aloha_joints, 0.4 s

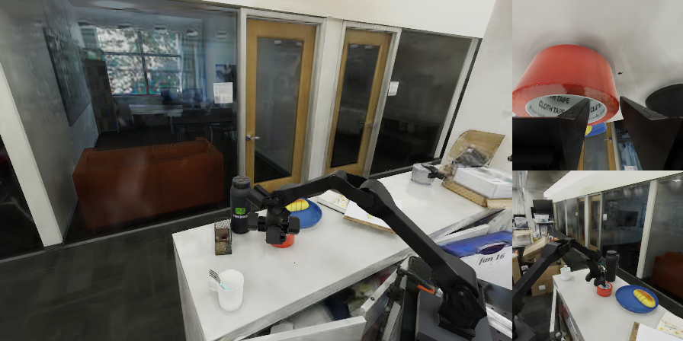R joints -2 146 113 -36 25 -126, 552 -96 40, 30 -44 -85, 87 50 5, 36. Camera 185 596 622, 50 -77 -39, -84 -55 3
[-0.040, 2.553, 1.966, -0.628, 0.442, -2.200, 0.42]

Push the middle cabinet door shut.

[-0.041, 2.479, 1.923, -0.650, 0.424, -2.210, 0.41]
